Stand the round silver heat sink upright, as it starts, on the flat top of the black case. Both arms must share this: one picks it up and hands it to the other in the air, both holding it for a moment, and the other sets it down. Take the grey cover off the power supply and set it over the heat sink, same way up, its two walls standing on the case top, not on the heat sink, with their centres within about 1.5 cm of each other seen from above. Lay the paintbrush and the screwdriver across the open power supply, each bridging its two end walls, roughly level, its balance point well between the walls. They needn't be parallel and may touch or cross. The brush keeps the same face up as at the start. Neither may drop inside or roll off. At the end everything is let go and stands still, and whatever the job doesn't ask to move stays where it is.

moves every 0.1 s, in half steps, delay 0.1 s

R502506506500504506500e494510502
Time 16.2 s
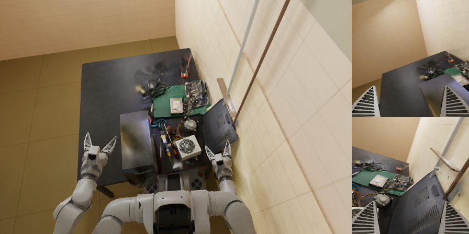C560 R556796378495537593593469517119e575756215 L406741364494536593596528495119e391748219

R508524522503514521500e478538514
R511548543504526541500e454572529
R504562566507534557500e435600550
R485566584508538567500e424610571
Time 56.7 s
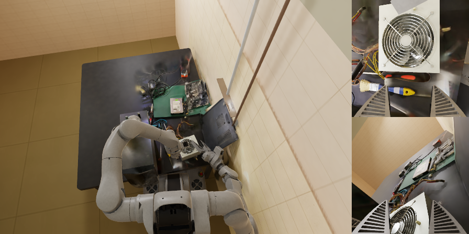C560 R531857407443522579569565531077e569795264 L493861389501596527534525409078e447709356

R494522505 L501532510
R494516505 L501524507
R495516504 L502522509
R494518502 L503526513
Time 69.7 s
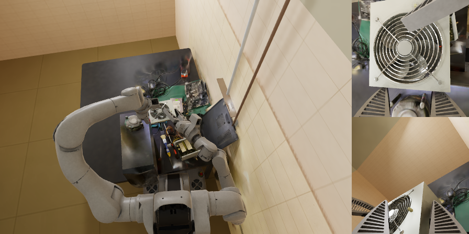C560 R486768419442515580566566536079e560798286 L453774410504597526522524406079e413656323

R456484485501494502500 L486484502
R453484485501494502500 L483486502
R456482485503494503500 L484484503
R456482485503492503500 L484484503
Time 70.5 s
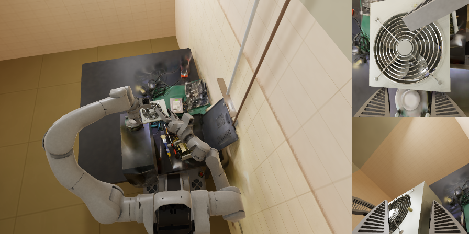C560 R475764417440514579565566538079e554799289 L442770409504596526522525406079e406656317

R456486485501492502500 L486486502
R453484485500492503500 L483486502
R459488486501494502500 L489486502
R457488484501494502500 L487486500
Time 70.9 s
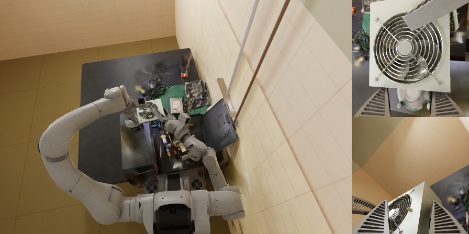C560 R470763416439513578565566539079e552799290 L437769408504596526522525406079e403655315

R454488484501494502500 L484486500
R454486484503492503500 L483486502
R454486484501492504500 L484486500
R454488484500494503500 L483488502
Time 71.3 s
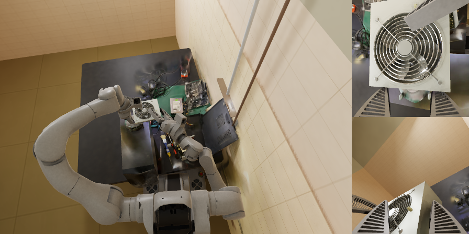C560 R464762415438512577563566540079e549798291 L431767407504596526522525406079e401656312

R453488485501494502500 L483488502
R453486485501492502500 L483488502
R457488484501492502500 L487488500
R456490482501494502500 L486490499e495496485
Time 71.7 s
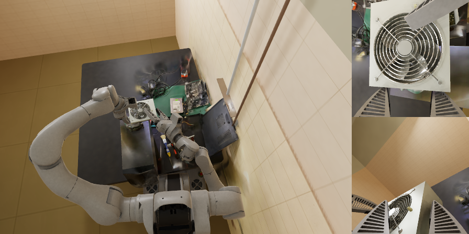C560 R459760415437512577563566541079e546798292 L426766407504596526522525406079e398656309

R455492481501494502500 L485492497e495496485
R457490484501494504500 L487488500
R460490484501494504500 L489490502
R463490484501492502500 L493492501
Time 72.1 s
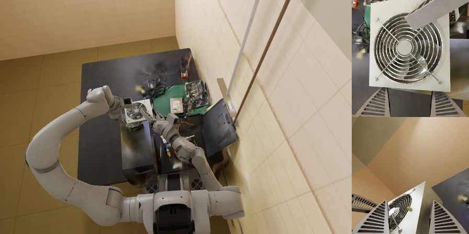C560 R454760414437512576562566542079e544798292 L421766406504596526522525406079e397656306

R464490483501492502500 L493492501
R463492482501494502500 L492494499
R464494483501494502500 L494496500
R467494486500494503500 L497494503
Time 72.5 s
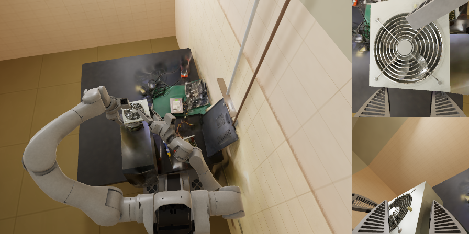C560 R451760413436511576562566543079e542798292 L418765405504596526522525406079e395656305

R469494485500494503500 L498494501
R470492484501494502500 L498494501
R470492484501494502500 L498496501
R471494485501494502500 L501496502
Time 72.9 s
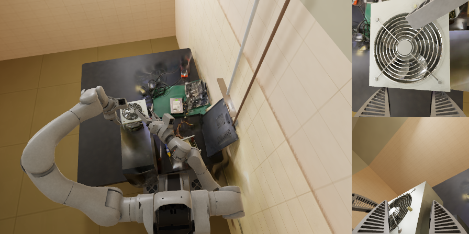C560 R448760413435511576562566543079e541798292 L415765405504596526522525406079e394657304

R474494485501494502500 L504496502
R474494485501494502500 L504496502
R473492484500494503500 L501496502
R473492484500494503500 L501496502
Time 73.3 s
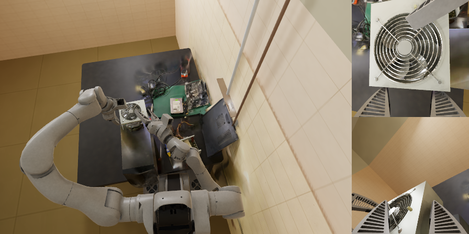C560 R447760412435511575562566543079e541797293 L414765404504596527522525406079e393657303

R473492484501494502500 L501496502
R473494484501494502500 L501496502
R473494484501494502500 L501496502e486510496
R471494485501494502500 L501496502e485512497
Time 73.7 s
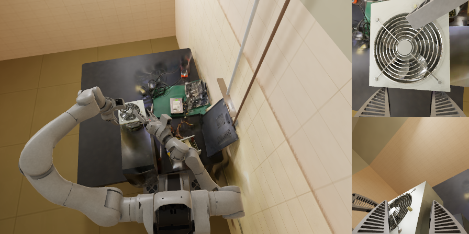C560 R445760412435511575561566543079e540797293 L412765404504596527521525406079e392657302

R471492485501494502500 L501498502
R472492482501492502500 L500498500
R473492484501492504500 L502498499
R474492482500494503500 L503498500
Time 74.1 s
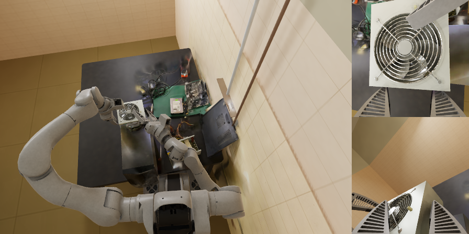C560 R444760412435511575561566544079e540797293 L411765404504596527522525406079e391659302

R477494483501494502500 L508498501
R480494483501494502500 L508498501
R480492483501494502500 L508498501
R480492483501494502500 L508498501
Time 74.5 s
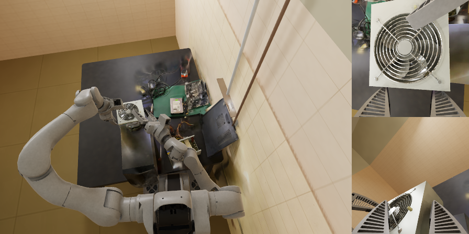C560 R444760412435511575561566544079e540797292 L411765404504596527522525406079e390659302

R480494483501494502500 L508498501
R480492483501494502500 L508498501
R480492483500494503500 L508498501
R480492483500494503500 L508498501
R480494483501494502500 L508498501
R480494483501494502500 L508498501
R480494483501494502500 L508498501
R480494483501494502500 L508498501
R479498481500494503500 L507502499
R477504480500494503500 L506508498
R477514480501494502500 L506518498
R480524483501494502500 L508526501
R480520483498494501500 L510520499
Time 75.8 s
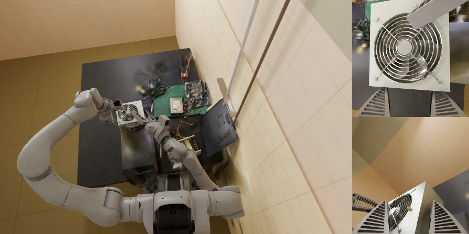C560 R443762412435510575561566544079e540798291 L410768404504596527522526406079e390660302

R480522483498494501500 L510522499
R480524483501494502500 L508526501
R479526481501492502500 L509528498e485520507
R479526481498492501500 L509528498e484522509
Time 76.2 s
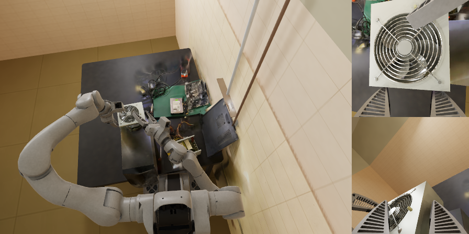C560 R443767412435510575561566544079e542798288 L410772404504596527521526406079e388662303

R480528483498494501500 L509530498
R481522484 L510526499
R480524483 L510526499
R480526483501494502500 L509530498
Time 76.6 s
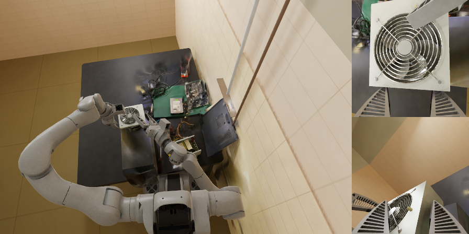C560 R443772412435510575561566544079e544798286 L410777404504596527521526406079e386664305

R479520481498494501500 L509522498
R480514480498494501500 L509518498
R480514483500494503500 L510518499
R480514483500494503500 L510516499
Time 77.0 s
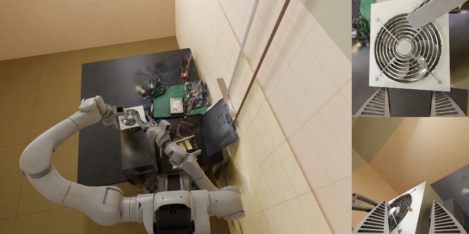C560 R443776412435510575561566544079e545799285 L410781404504596527522526406079e386666306

R479512481500494500500 L509514498
R479508481500494500500 L509510498
R479506481500494503500 L509508498e491514502
R480502483500494503500 L508506501e491514502
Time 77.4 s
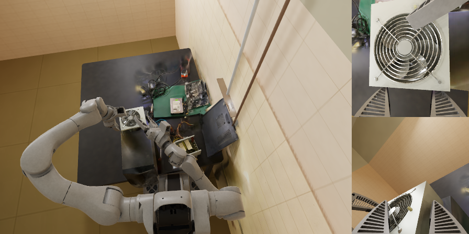C560 R443778412435510575561566544079e546799284 L410783404504596527521526406079e385667306

R480502483500494503500 L510506499
R483502483500494500500 L506504498
R488502484500494500500 L503500497
R493500485500494500500 L499500496
